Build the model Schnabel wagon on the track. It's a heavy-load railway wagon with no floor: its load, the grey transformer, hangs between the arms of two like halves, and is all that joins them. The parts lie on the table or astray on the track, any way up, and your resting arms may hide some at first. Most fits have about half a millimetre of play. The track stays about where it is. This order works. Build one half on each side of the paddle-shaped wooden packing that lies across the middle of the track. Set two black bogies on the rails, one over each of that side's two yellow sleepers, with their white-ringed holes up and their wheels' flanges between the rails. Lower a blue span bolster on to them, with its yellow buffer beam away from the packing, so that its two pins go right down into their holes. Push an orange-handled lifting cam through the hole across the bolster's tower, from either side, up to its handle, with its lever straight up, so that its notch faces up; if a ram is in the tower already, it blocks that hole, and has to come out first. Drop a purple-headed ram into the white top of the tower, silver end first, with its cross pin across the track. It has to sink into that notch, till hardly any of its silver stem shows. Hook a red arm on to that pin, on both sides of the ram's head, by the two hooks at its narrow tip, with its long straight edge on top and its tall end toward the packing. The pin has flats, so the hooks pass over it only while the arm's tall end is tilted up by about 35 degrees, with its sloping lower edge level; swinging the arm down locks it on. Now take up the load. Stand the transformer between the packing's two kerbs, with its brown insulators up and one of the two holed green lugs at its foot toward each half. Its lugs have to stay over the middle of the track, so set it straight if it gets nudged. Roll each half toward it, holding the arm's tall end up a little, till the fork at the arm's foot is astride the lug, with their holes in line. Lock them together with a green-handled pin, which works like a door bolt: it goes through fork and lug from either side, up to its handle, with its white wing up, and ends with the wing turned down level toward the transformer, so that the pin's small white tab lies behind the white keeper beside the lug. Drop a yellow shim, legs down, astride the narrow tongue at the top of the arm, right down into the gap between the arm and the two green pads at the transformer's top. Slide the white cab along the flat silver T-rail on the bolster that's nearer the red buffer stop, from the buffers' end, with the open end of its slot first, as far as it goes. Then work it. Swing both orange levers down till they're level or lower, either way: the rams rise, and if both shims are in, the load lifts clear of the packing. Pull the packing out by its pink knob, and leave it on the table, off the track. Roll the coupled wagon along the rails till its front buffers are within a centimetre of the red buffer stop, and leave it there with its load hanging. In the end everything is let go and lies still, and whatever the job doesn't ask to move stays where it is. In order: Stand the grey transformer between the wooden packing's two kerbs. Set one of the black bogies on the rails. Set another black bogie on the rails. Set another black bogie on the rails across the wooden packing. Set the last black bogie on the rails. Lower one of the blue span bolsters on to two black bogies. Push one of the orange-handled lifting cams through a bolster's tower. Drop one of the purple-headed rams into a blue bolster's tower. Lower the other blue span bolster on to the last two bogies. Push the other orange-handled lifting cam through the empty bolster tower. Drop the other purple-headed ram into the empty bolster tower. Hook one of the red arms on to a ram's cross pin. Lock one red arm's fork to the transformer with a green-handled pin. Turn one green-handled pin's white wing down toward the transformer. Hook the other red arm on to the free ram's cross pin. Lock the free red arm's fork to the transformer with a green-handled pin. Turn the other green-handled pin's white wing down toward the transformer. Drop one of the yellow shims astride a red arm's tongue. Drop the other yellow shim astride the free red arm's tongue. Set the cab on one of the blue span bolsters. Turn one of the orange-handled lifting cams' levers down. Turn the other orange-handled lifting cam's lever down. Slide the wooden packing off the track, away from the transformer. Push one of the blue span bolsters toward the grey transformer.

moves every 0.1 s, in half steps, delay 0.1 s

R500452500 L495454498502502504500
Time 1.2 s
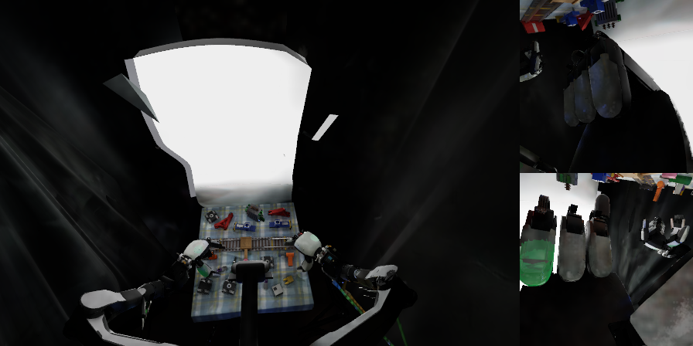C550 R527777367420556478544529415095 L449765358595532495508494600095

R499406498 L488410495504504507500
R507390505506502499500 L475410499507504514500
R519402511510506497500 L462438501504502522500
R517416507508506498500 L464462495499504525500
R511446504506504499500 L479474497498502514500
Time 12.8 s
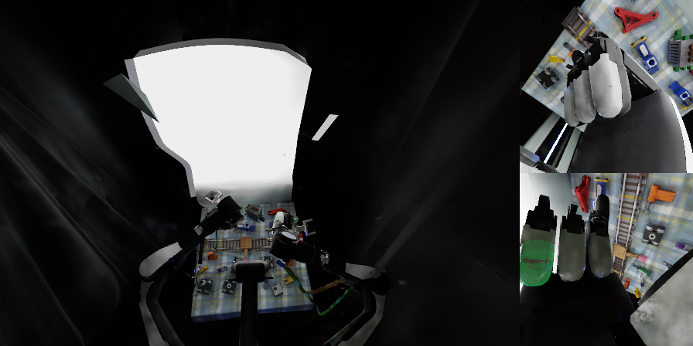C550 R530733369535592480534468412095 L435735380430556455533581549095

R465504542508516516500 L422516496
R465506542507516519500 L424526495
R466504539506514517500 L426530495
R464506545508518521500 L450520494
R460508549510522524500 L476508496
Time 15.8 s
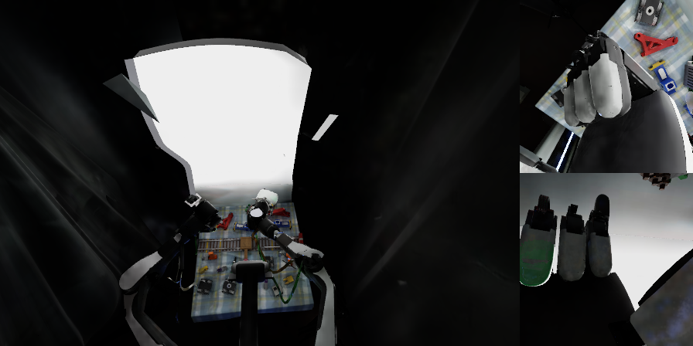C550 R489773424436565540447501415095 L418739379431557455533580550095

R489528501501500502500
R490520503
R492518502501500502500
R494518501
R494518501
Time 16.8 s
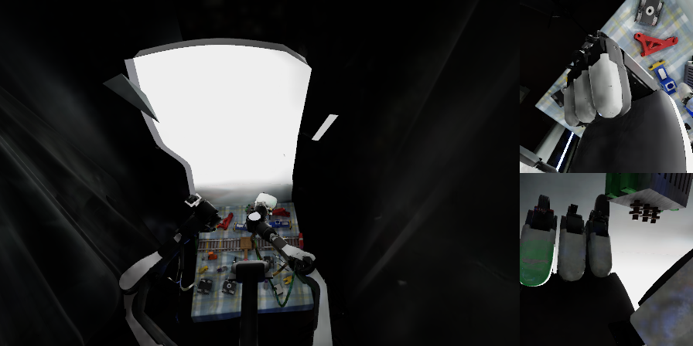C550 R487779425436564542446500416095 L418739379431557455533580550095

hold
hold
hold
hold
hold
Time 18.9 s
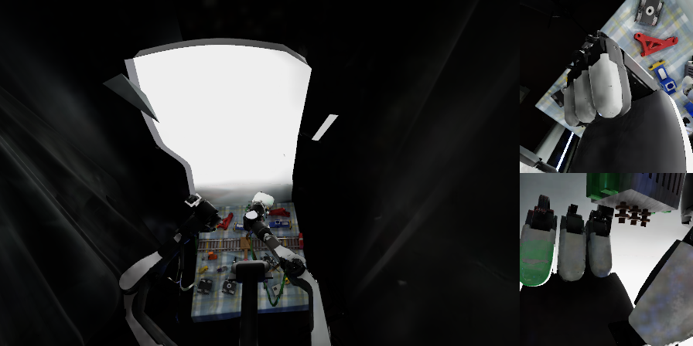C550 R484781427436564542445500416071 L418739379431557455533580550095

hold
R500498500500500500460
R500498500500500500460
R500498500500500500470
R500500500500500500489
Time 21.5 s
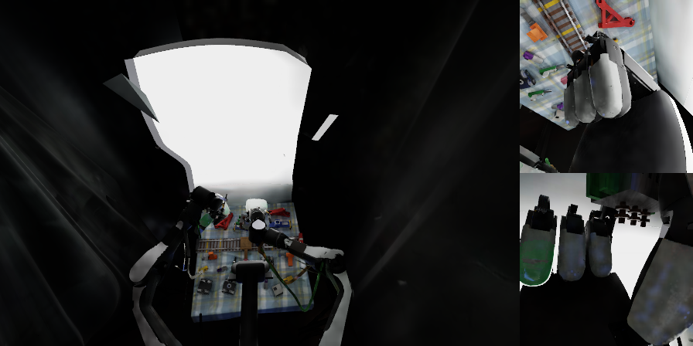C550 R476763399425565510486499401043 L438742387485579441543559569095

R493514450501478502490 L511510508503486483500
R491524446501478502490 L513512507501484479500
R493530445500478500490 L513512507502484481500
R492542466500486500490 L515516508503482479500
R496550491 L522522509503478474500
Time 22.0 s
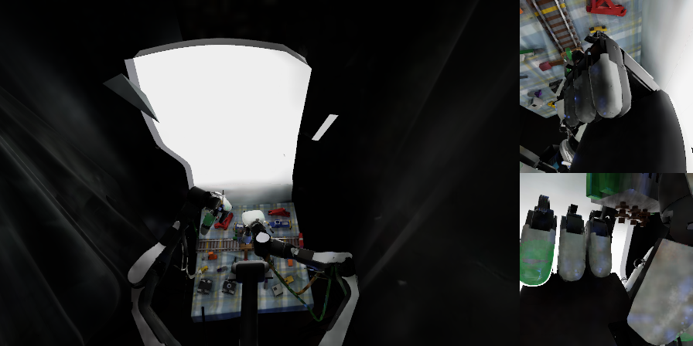C550 R473769387423564497503499400043 L443745388506581442543551575095

R501536502 L523528511504476471500
R501516502 L519530511504476471500
R496498502 L519538511504476471500
R494494501 L517544512504476471500
R496494502 L516558510503476474500
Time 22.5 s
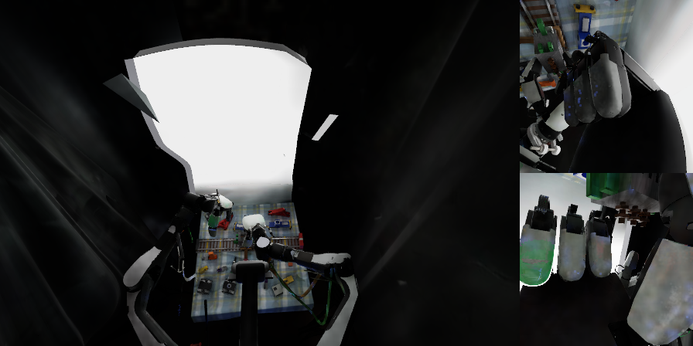C550 R474774388424565497502499400043 L450753391538577448538538584095

R496494502 L515562508502478477500
R496496502 L509550504503486483500
R498496501 L503542505503492492500
L501538506502494495500
L502536504
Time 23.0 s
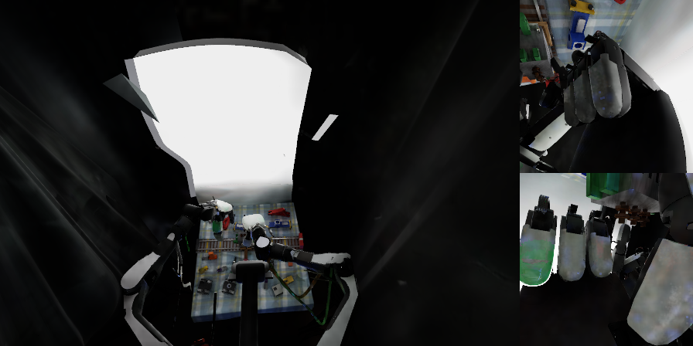C550 R474774388424565498503499400043 L453764393554571455533532589095

L501532502499496498500
L502524504
L504520503501498497500
L505516502
L503516501
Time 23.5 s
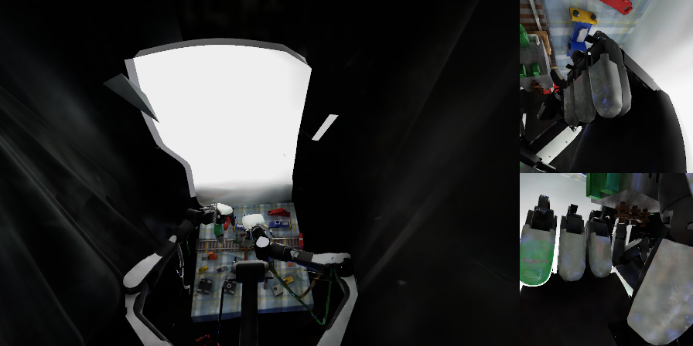C550 R474773388424565498503499400043 L453770393556570456531531590095

L501516502499498498500
L504516503
L501510502
hold
hold
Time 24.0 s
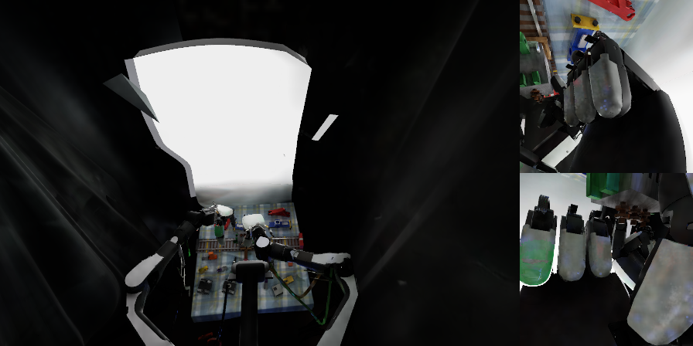C550 R474773388424565498503499400043 L454773393557570456531531590095

hold
R504498503
R508496507
R504502504
R503508501
R502512499
R501516497
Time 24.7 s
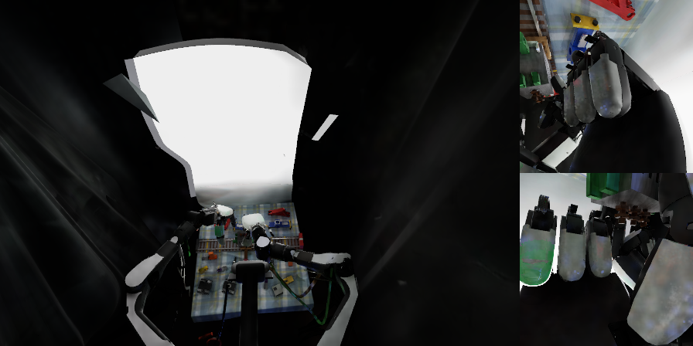C550 R474774388423564497503500400043 L454773393557570456531531590095

R502514499
R502510499
R502508499
R502506499
R502504499
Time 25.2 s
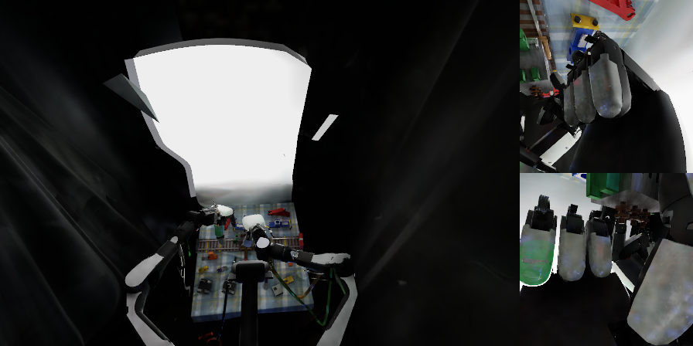C550 R474775388423564498503500400043 L454773393557570456531531590095

R502504499
R502504499
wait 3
R500502500497500499521
R500502500497500499521
R500502500500500500514
R500500500500498500510
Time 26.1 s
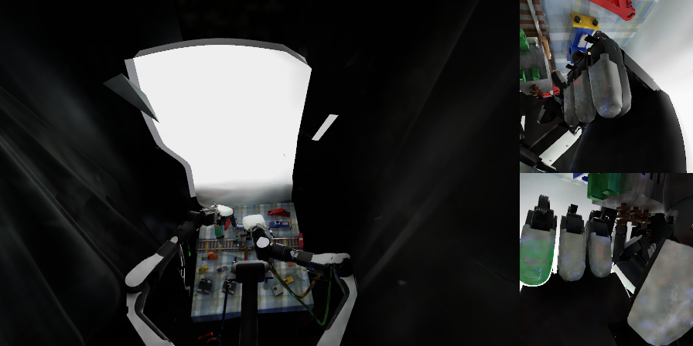C550 R474775388424564498503499400051 L454773393557570456531531590095

R499500498500498500508
R500500500500500500506
R502500499500500500505
R502500499500500500505
R500500500500500500505
R500500500500500500505 L495482485514506502500
R500500500500500500505 L491462469528514502500
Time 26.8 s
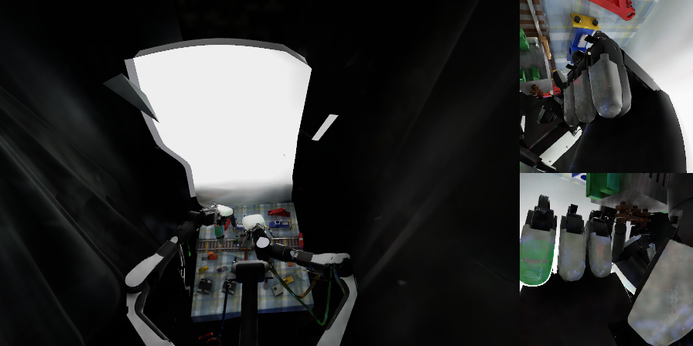C550 R474775388424564497503499400054 L454772393556572458531528591095

R500500500500500500505 L487466455533518504500
R500500500500500500505 L478478455534516505500
R503486501 L475488454533516508494
R504470504500502500500 L476492452531518509494
R502450504 L478494451531520509494
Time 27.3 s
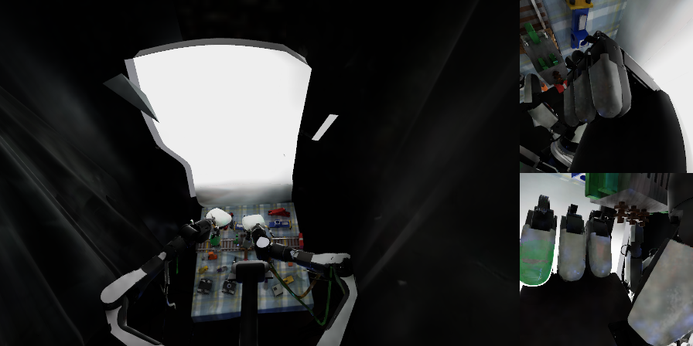C550 R474774388424565496504498400054 L451767384546584473545504589093

R504440504 L479494453531520509500
R502458504 L478496451530520510500
R502482504 L476498452528520511500
R503498501 L478500451526524512495
L476502452524526513495
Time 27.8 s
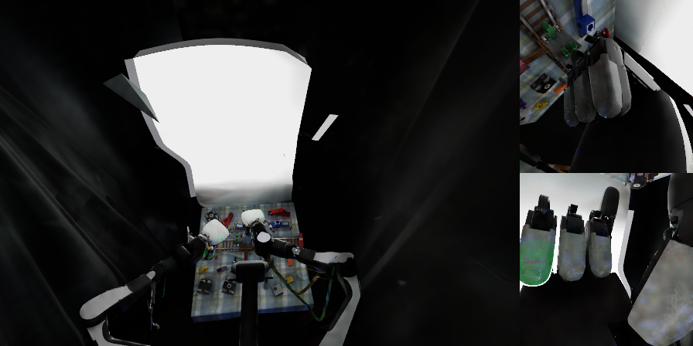C550 R474765389423564498503500400054 L447766374535593489561487578089

L477504453521530514495
L475504454518530513500
L476506456515530513500
L476508456513532512500
L474510462511532513495
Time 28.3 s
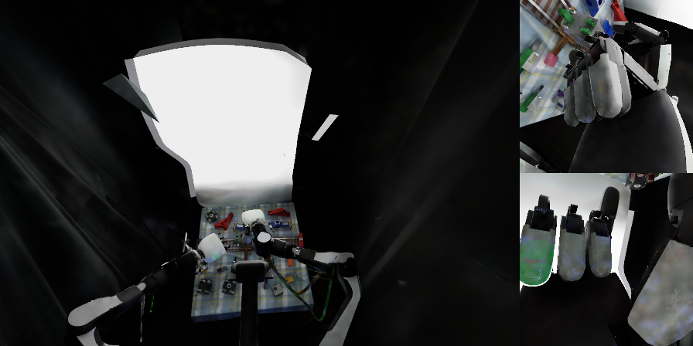C550 R474765389423564498503500400054 L443767364522597496581484556085

L471510465511532513495
L473512464506534513495
L473516464504536512500
L477518467503536510500
L479520466501536511500
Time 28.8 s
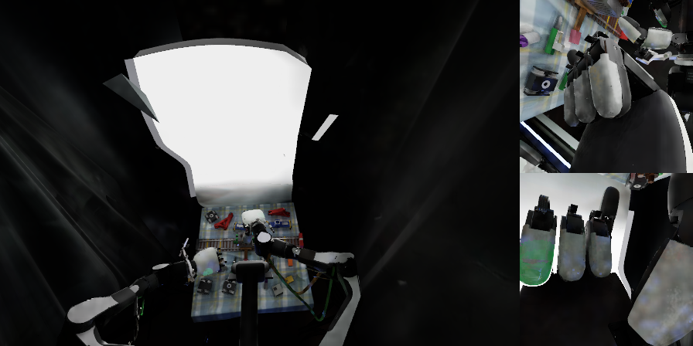C550 R474765389423564498503499400054 L438771355512599497596489527080

L480524465496536511500
L480526465495536507500
L481532467492536506500
L484538468490534507500
L491528482494522505500
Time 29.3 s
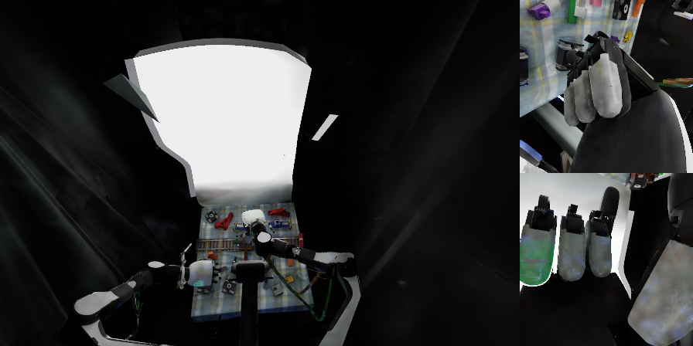C550 R474765389423564498503499400054 L434777346503600491600497497080

L496526487495514503500
L496526488494510501500
L494530487493510504500
L496526491495508503500
L498520492495506503500
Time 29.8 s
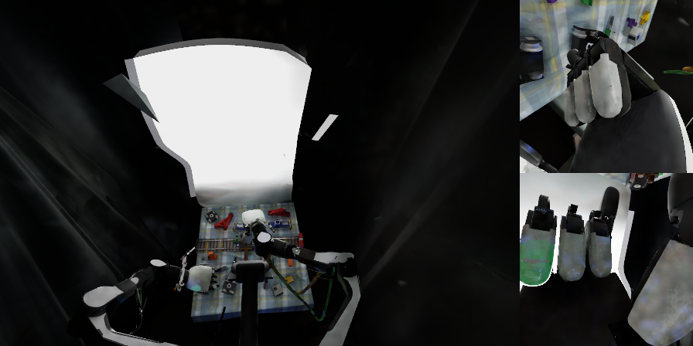C550 R474765389423564498503499400054 L433783344500599486599499488080

L498518492495504503500
L499516494496506502500
L496516493496506502500
L496516493496504502500
L497510495
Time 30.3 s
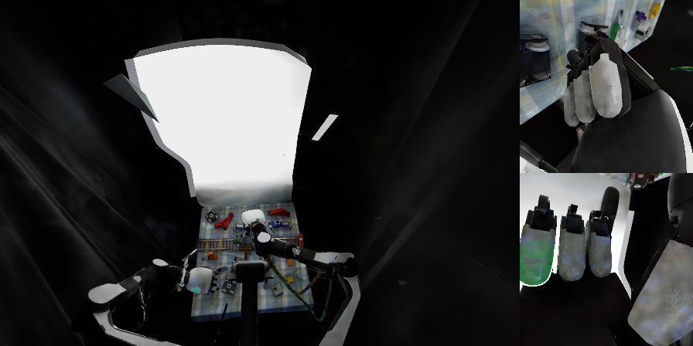C550 R474765389423564498503499400054 L432786343498599483599500484080

L498506496
hold
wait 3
L500508500500502500489
L500514500500502500489
L499516503500500500492
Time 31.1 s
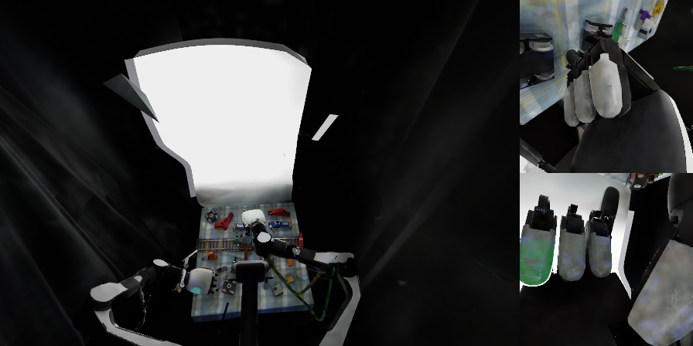C550 R474765389423564498503499400054 L432788342497598483599500483072

L498516501
L499516503
L500518500
L500514500
L500508500
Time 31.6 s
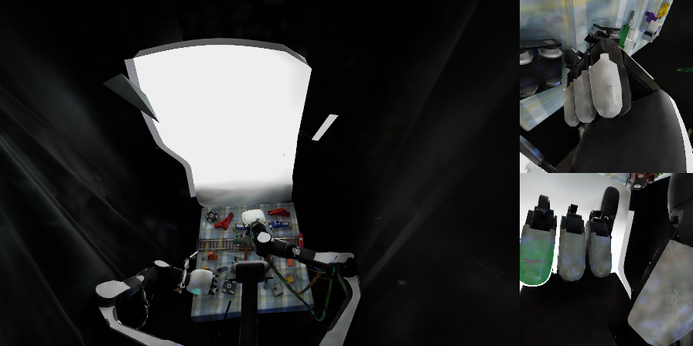C550 R474765389423564498503499400054 L432791343498598483599499483070

L500506500
L502506499
L500506500
L500506500
L502506499
L502506499
L502506499
L500504500
L500504500
L500504500
L500504500
L500504500
L500504500499500503468
L500504500499500503468
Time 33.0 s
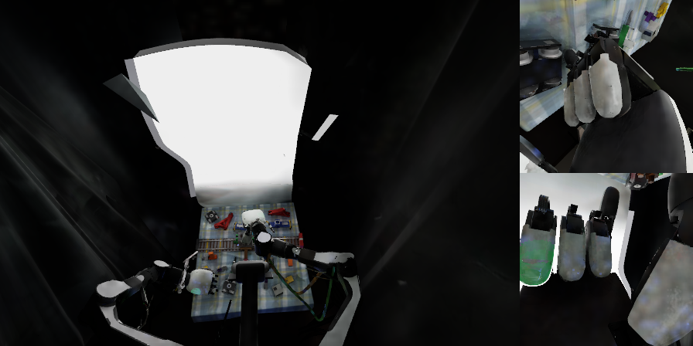C550 R474765389423564498503499400054 L432791343498598482599499483062

L498504501501500502476
L496502500501500502488
L496502500501500502488
L496502500501500502488
L496502500
L496502500
L496502500
L496502500
L496502500
L496502500
L496502500
L496502500
L496502500
L496502500
L496502500
L496502500
L496502500
R501470493504490503500 L496502500
R501440488506480504500 L496502500
R501432488508480507500 L496502500
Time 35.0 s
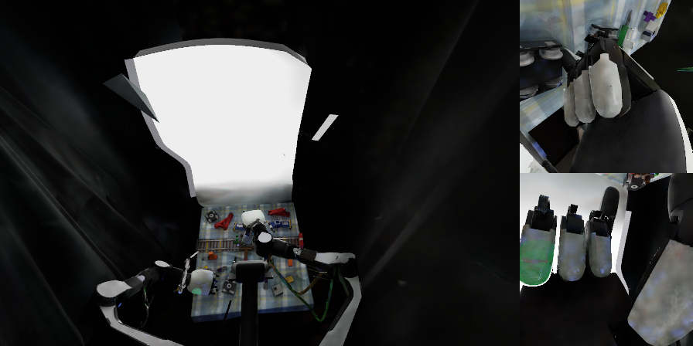C550 R474762386424564493510500400054 L433791342499598482599498483052

R504438491511476504506 L496502500
R509448487511468499506 L496502500
R507454483511466499507 L499472498
R506458486513468500506 L503444496500502500490
R506474490510480502506 L502444499
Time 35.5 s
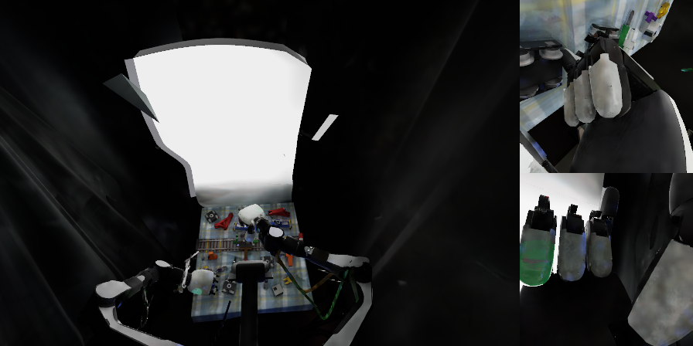C550 R475750383428567480535510407056 L432790341494598481598502482052

R504482491508484503506 L509428509498498492490
R504484491509480500506 L510420506493496495490
R504480489511478499505 L517406512496498491490
R502484495506486504505 L513432512500500491490
R503486492510484502506 L515432513491496491490
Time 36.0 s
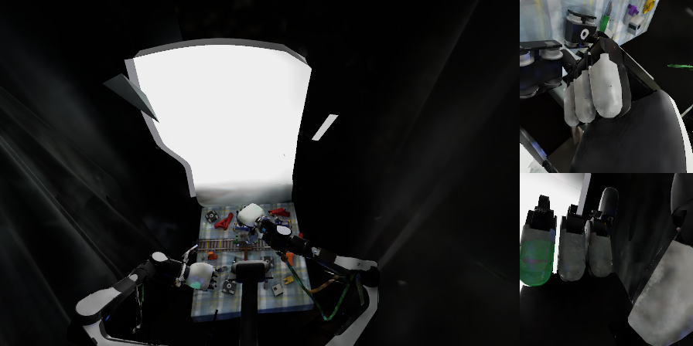C550 R475747381432568474549516414058 L434775343498597477599499484052

R505488488515476499506 L516426510477494494490
R505490488512480501505 L522430518485496487490
R504488487512480505506 L524438521484494486490
R506486486520476504505 L525442510470494488490
R506484481523472506506 L531440513466494486490
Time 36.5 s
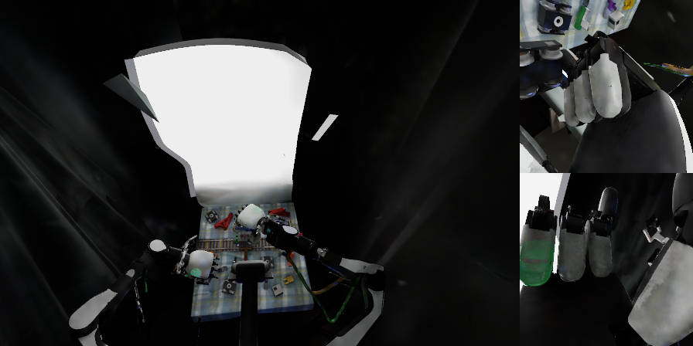C550 R476744378436572471564528428060 L437763344503589455600494493052

R508484480526472507506 L535444516468494485490
R511486481529476508506 L531454513466494486490
R509486478526478512506 L530458512464494487490
R507488474525480514506 L528464511463494489490
R508488476530482514506 L528468511463494489490
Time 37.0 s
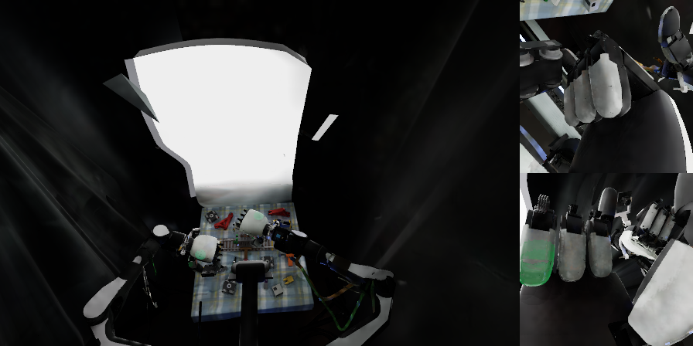C550 R477740373437575477574548454062 L444754347514570430599486505052

R507490474529484517507 L527472509462492487490
R509490473529486519506 L527474509462492487490
R510492470529492521507 L524478508463494489490
R510492470528496524506 L527478509463494489490
R505494464524500526507 L527478509463492489490
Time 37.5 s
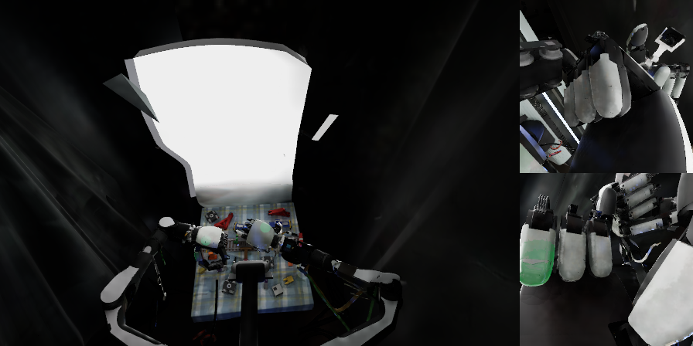C550 R479737368427568492568569477065 L451749350525542413596483520052

R501496462522502527506 L527480509463492489490
R502496459517506530506 L525482510462492487490
R503498461514512533506 L525482510462492487490
R500500460508516534505 L527484509462492490490
R498502456501518533505 L527486509463492489490
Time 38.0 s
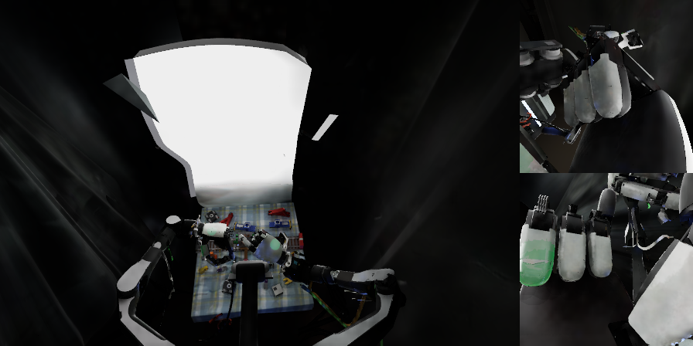C550 R482735361414549512547587485068 L458746352536509407593485534052

R497502454496520533505 L530486510463492489490
R497502454492520533505 L530486510463492489490
R497504445484518530500 L530488512462492487490
R498504438480518528500 L530488512462492487490
R496502455487508518500 L534490510463492489490
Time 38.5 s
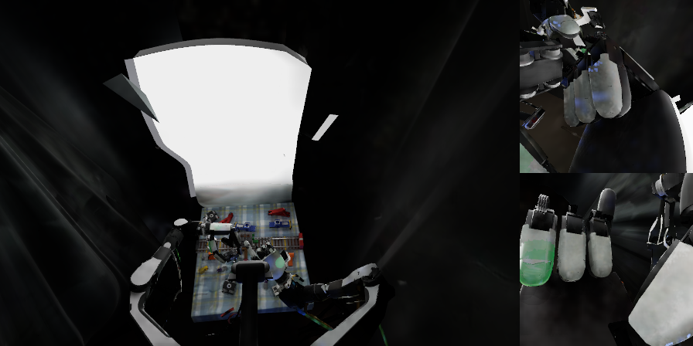C550 R484735352409529529521594474068 L466745355544476413588493546052

R491502478492500511500 L537488511465492488490
R496502496 L523488506478496491490
L518490504487498493490
L517486507490498494490
L515484508490498494490
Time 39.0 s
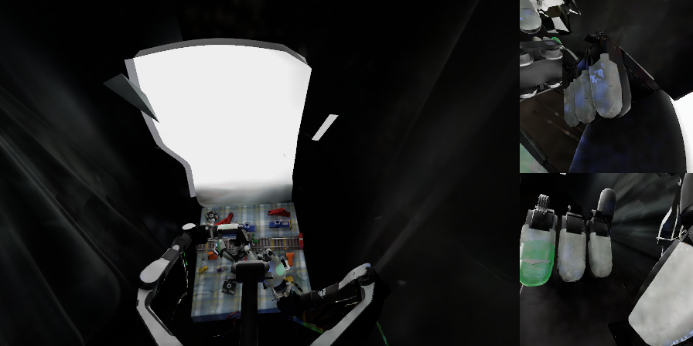C550 R483735349408526528517594471068 L474745357547459422586499552052

L513486507492500493490
L511484504494500492490
L509486504495500494490
L509484504495500494490
L509484504494500492490
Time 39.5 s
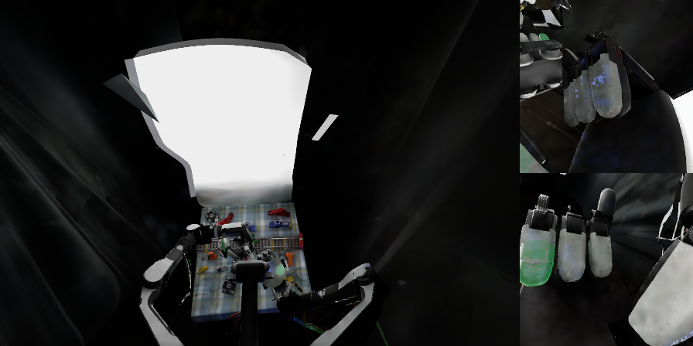C550 R483735349407526528517594470068 L478745359547453425585502553052

L504484504495498494490
L498486501
L493484499
L490482498502502495490
L489482501502502495490
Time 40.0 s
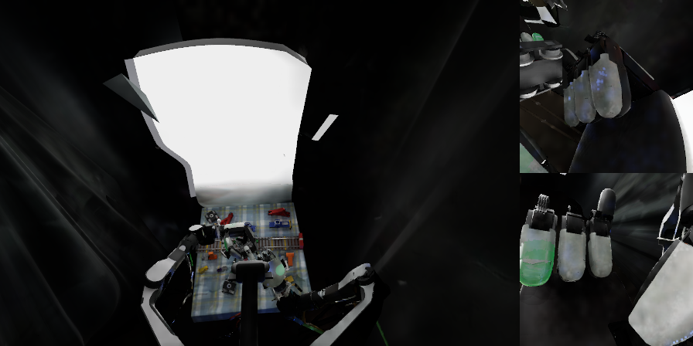C550 R483735349407526528517594470069 L480745359548451427584503554052

L489484501
L494488501
L496490502
L498494501
hold
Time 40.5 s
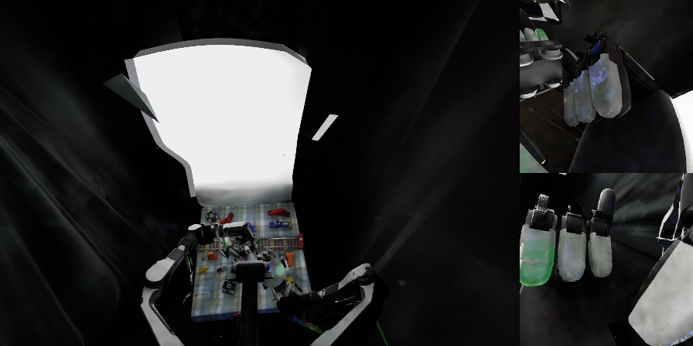C550 R483735349407526528517594470069 L479743359546451426585501553052

hold
hold
R495504516501500497500
R488508530
R491508527
R488506521
